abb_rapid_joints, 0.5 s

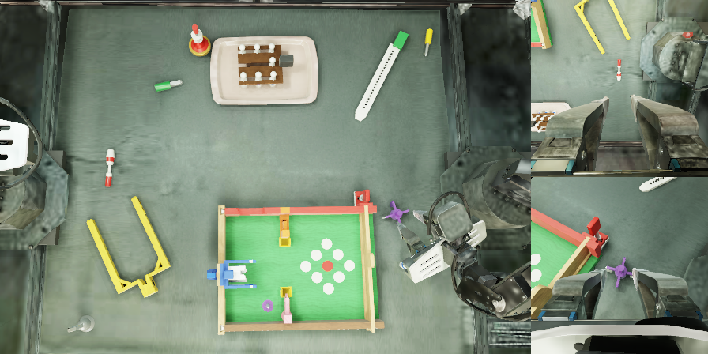R joints 60 -7 59 -40 69 145, -50 -285 64, 60 36 -71, 52 -86 0, 32. L joints -2 -33 10 -1 112 88, 0 300 335, -1 0 -100, 0 100 0, 22. Camera -116 -4 858, 18 -2 -98, 0 -100 2
T_ROB_R: MoveAbsJ [59.6,-7.1,59.1,-40.4,69.3,144.6], vmax, fine, tool0;
T_ROB_R: g_MoveTo 32.2;
T_ROB_L: MoveAbsJ [-1.8,-32.6,9.9,-0.6,111.5,88.1], vmax, fine, tool0;
T_ROB_L: g_MoveTo 22.4;

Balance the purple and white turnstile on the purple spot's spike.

T_ROB_R: MoveAbsJ [59.6,-7.6,59.4,-40.4,69.5,144.6], vmax, fine, tool0;
T_ROB_R: g_MoveTo 32.9;
T_ROB_L: MoveAbsJ [-2.0,-31.5,8.7,0.2,111.6,88.0], vmax, fine, tool0;
T_ROB_L: g_MoveTo 21.7;
